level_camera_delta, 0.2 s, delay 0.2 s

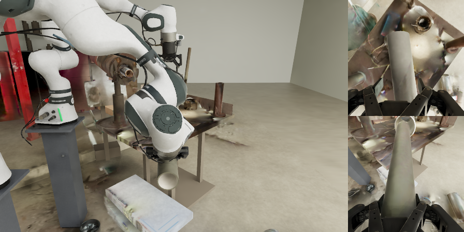R -23 411 725, -2 69 72, 100 1 3, 67. L -23 175 1311, 3 99 17, 99 -1 -13, 80. Camera 471, 0 32 95, 100 0 0

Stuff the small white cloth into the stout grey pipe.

R496496499498504499460 L495485534498505502499
